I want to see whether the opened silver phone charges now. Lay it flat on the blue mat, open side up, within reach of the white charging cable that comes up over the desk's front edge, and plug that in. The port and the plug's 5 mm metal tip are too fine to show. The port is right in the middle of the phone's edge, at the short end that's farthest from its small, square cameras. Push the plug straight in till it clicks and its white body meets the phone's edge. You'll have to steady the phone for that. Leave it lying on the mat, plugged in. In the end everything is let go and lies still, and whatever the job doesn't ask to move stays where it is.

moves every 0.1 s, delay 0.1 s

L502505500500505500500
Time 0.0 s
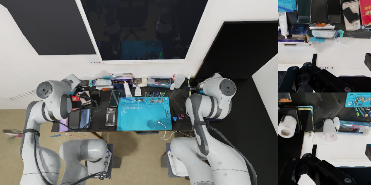C563 R585709365499589546400499500088e569664217 L403706366500587549400501498087e417665216

L504510499500509500500
L508522498499520499500
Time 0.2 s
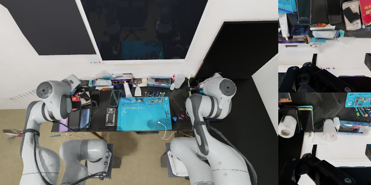C563 R585709365499589546400499500088e569664217 L403707366501588548400500502087e416665216

L511529497499529500500
L513537497498535499500
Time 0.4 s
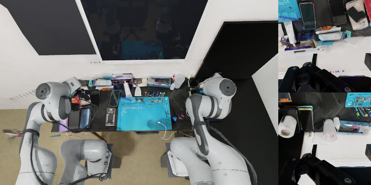C563 R585709365499589546400499500088e569664217 L406712365510588546402500520087e411665216

L513539498499538500500
L513540498498539501500
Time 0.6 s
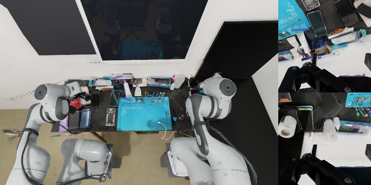C563 R585709365499589546400499500088e569664217 L409720365522589541411500546087e402665218

L512539498498539501500
L512539497498538501500
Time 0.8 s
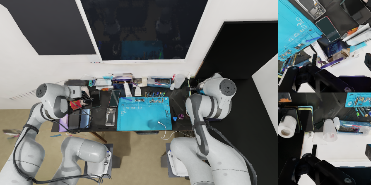C563 R585709365499589546400499500088e569664217 L412729364532589532429500571087e393664223

L511539498499538501500
L512539497499538502500
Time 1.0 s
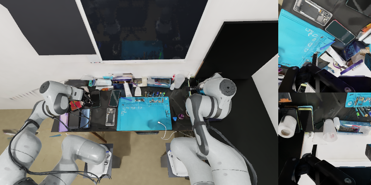C563 R585709365499589546400499500088e569664217 L415738363539590520453500588087e385661231

L512539497499538502500
L511540498500539502500
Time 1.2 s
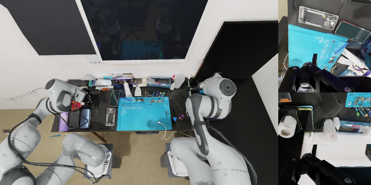C563 R585709365499589546400499500088e569664217 L418746361541591508481500598087e379658240

L511540499500538501500
L511540498500538502500
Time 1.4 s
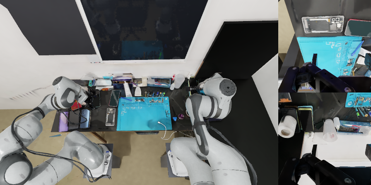C563 R585709365499589546400499500088e569664217 L421755361541591496511500599087e375655252

L511540499500538502500
L511540499500538502500
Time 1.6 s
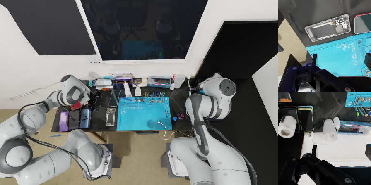C563 R585709365499589546400499500088e569664217 L423763359536592485539500592087e373652264

L510541499501538502500
L510541499502538501500e509498558
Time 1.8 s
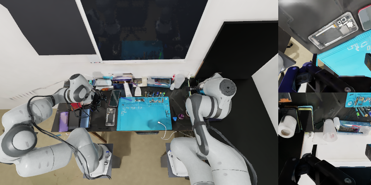C563 R585709365499589546400499500088e569664217 L425770359531592477559500581087e374650274

L511541499502538501500e510502556
L510539499501535501500
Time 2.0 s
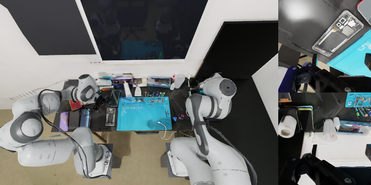C563 R585709365499589546400499500088e569664217 L428780358520593469584500554087e377650289

L509537500501533501500
L506532500502527500500
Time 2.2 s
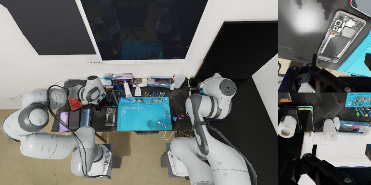C563 R585709365499589546400499500088e569664217 L431788357511593466596500530087e379651299

L505528500501520500500
L503519500501513500500
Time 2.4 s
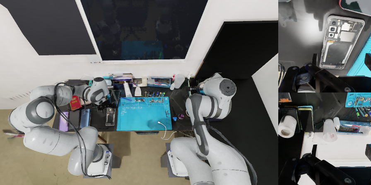C563 R585709365499589546400499500088e569664217 L432794357504594466599500511087e381652307

L502513501500508500500
L500505502501504500500
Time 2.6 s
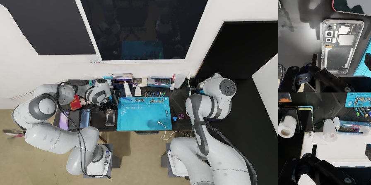C563 R585709365499589546400499500088e569664217 L433798357501594466600500502087e381654310

L499502501
hold
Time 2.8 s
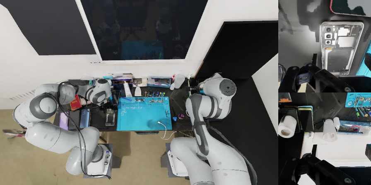C563 R585709365499589546400499500088e569664217 L433799357500594466600500500087e381655311

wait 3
L500503501
L500506502
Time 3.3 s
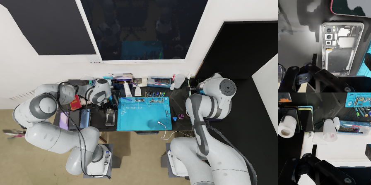C563 R585709365499589546400499500088e569664217 L433799357500594466600500500087e381655311

L501506503
L501506504
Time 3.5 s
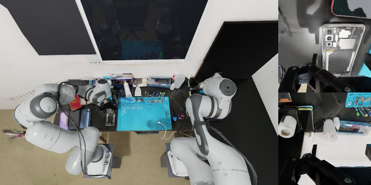C563 R585709365499589546400499500088e569664217 L433800357500594466600500500087e380655312

L500506504
L501506502
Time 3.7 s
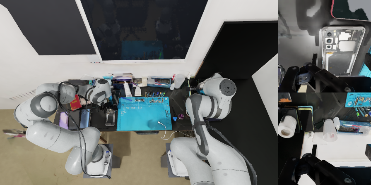C563 R585709365499589546400499500088e569664217 L433801358500594466600500500087e380656313

L501506502
L500507502
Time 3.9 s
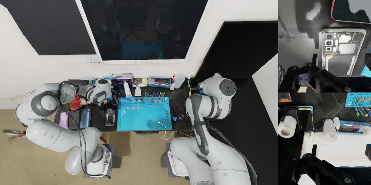C563 R585709365499589546400499500088e569664217 L433802358500594466600500500087e380657315

L500508501
L501508500
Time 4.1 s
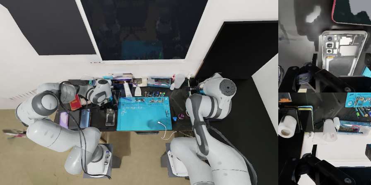C563 R585709365499589546400499500088e569664217 L433803358500594466600500500087e379658316

L501507501
L501507501
